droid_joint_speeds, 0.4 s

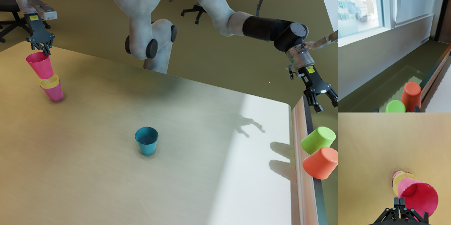R joints 92 64 -92 -112 38 63 48, 408 -192 207, 20 21 -96, 93 -34 12, 2. L joints 18 41 -54 -85 -39 39 -5, 327 786 215, 70 58 -42, 64 -77 0, 69. Camera 919 454 619, -67 -19 -72, -33 94 5

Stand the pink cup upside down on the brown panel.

[0.17, 0.00, -0.10, 0.00, 0.05, 0.01, 0.04, 1.00, 0.00, 0.00, 0.00, 0.00, 0.00, 0.00, 0.00, 0.00]
